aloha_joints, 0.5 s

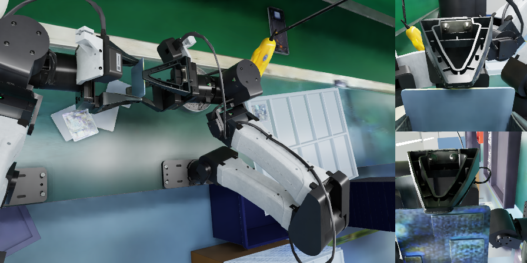R joints 19 60 15 42 -71 90, 166 -4 212, 0 100 -2, -5 -2 -100, 86. L joints -15 57 16 39 75 0, 167 16 223, -1 -100 -1, -100 1 2, 65. Camera 4 196 702, 13 -53 -84, -8 -85 53
[-0.265, 0.994, 0.285, 0.689, 1.317, 0.004, 0.66, 0.337, 1.039, 0.260, 0.728, -1.234, 1.575, 0.87]

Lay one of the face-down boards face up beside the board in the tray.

[-0.265, 0.994, 0.285, 0.688, 1.317, 0.004, 0.60, 0.339, 1.055, 0.283, 0.755, -1.238, 1.584, 0.66]
